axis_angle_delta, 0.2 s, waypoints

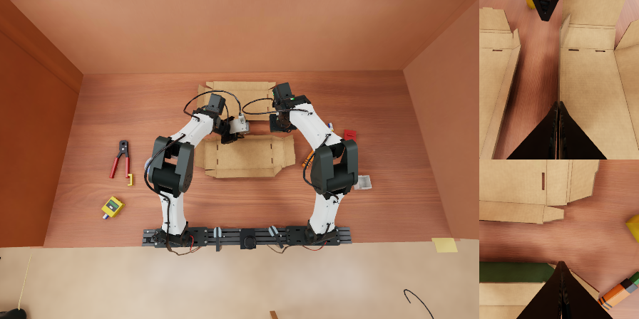R 431 -144 63, 18 0 -98, 3 -100 1, 0. L 402 16 45, 1 -66 -75, -100 -1 -1, 2. Camera 39 25 878, 30 0 -95, -1 -100 0

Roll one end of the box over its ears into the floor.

right position: -2.3 0.0 -2.4; rotation: 0.51 0.83 0.23 2.4
left position: 0.0 0.0 -0.1; rotation: -0.33 0.37 0.87 0.5; gripper: 0.0
